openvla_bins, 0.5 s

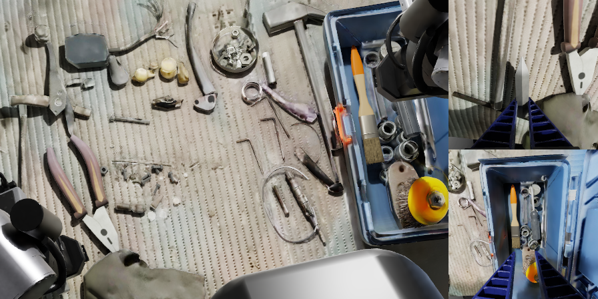R 240 -76 931, -3 6 100, 99 -14 3, 31. L -241 181 1037, -1 21 98, 92 -39 9, 17. Camera 1081, 0 -20 -98

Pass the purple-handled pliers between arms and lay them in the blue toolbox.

128 128 128 128 128 128 78 144 112 100 132 141 128 0
